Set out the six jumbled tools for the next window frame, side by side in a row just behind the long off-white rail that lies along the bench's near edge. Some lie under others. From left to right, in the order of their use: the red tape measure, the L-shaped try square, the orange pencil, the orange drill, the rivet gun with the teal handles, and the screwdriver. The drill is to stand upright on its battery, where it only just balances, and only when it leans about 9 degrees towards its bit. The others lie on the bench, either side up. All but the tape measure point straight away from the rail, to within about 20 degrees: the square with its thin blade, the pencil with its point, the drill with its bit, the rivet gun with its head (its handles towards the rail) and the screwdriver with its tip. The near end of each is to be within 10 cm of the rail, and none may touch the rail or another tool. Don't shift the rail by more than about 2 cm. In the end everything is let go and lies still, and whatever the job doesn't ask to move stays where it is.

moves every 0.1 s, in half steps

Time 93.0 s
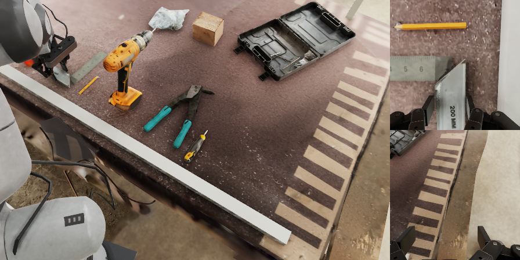C559 R636617303516587546595499468088e541562188 L388711427501600500450501414055e418578333

L501506498500498500512
L501498498
L501488498
L501468498
L501450498
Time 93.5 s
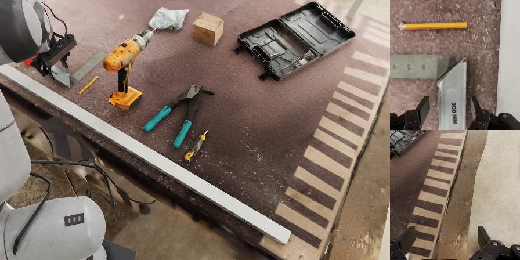C559 R636617303516587546595499468088e541562188 L387709427500600502450502414063e418576331

L503416495
L503388490
L505370487494500499500
L504366484494500499500
L504392484494498499500
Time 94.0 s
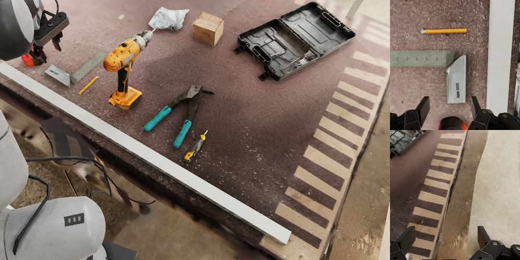C559 R636617303516587546595499468088e541562188 L387687428500600503450503414063e421568325

L504420484494498499500
L503460486492498498500
L504490489492498498500
L502506492492498498500
L501512494494498499500
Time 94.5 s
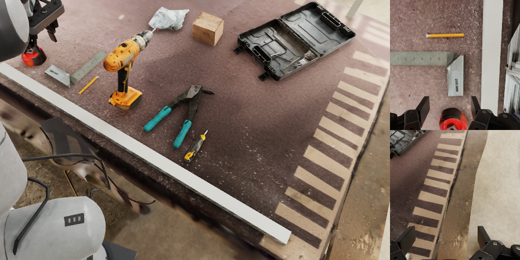C559 R636617303516587546595499468088e541562188 L388678427500600503450502414063e422564320

L500510496494498499500
L500510496494498499500
L499508497
L498508503
L497504505
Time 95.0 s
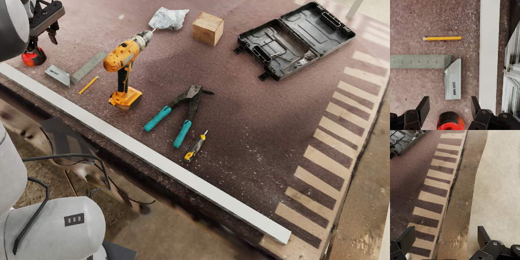C559 R636617303516587546595499468088e541562188 L388680426501600500450501414063e422564321

L496502507
L496500507
L497498505
L498498503
hold
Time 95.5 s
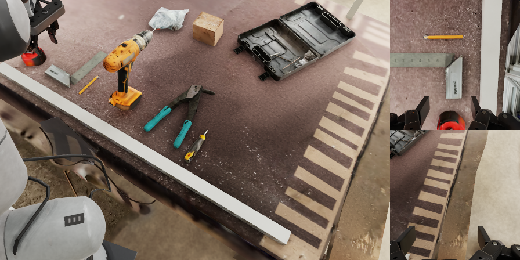C559 R636617303516587546595499468088e541562188 L388680427501600500451500413063e422565322

hold
hold
hold
hold
hold
